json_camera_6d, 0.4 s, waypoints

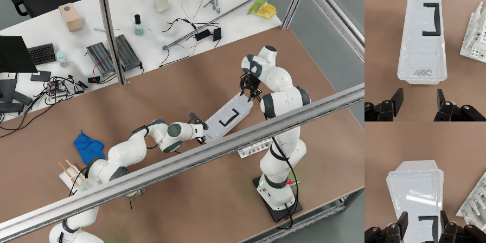R 365 -141 2612, -28 70 66, 69 63 -36, 55. L 97 71 2502, 40 8 91, 70 62 -36, 54. Camera 2366, 0 -50 -86
{"right": {"position": [0.365, -0.141, 2.612], "rotation": [0.663, -0.355, 0.659, 0.692, 0.625, -0.360], "gripper": 0.055}, "left": {"position": [0.097, 0.071, 2.502], "rotation": [0.596, -0.779, -0.192, 0.696, 0.621, -0.359], "gripper": 0.054}}

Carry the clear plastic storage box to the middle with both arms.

{"right": {"position": [0.415, -0.200, 2.656], "rotation": [0.594, -0.210, 0.776, 0.695, 0.621, -0.364], "gripper": 0.054}, "left": {"position": [0.097, 0.071, 2.502], "rotation": [0.596, -0.780, -0.192, 0.696, 0.621, -0.360], "gripper": 0.054}}
